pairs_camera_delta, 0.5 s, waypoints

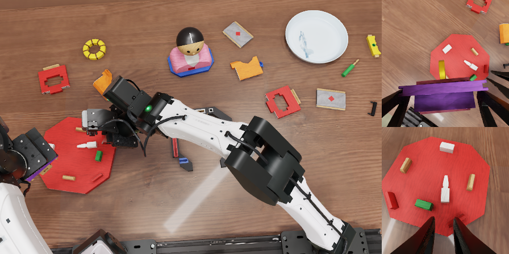R -216 28 826, -68 32 66, -13 -94 32, 23. L -332 65 650, -22 -2 98, 77 -61 16, 80. Camera 850, -2 -33 -94

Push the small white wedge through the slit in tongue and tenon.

R: position x=+0 y=+1 z=+0 rotation rx=+0.0 ry=-0.2 rz=-0.3 grip=-1 | L: position x=-6 y=+2 z=+0 rotation rx=-1.0 ry=-1.2 rz=+0.9 grip=-40
